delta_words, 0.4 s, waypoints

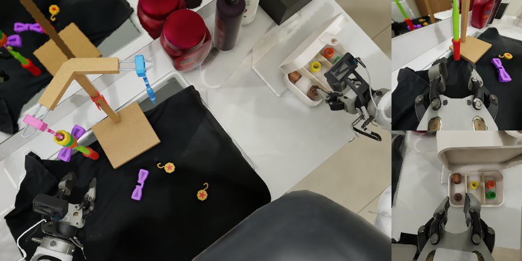R 325 891 308, -51 68 52, 71 0 70, 35. L -278 925 79, 24 17 95, 97 0 -25, 44. Camera 980, 0 98 21, 100 0 0

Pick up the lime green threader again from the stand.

R down 1 tipaway 0 close 1 L right 2 away 16 tipaway 0 open 1
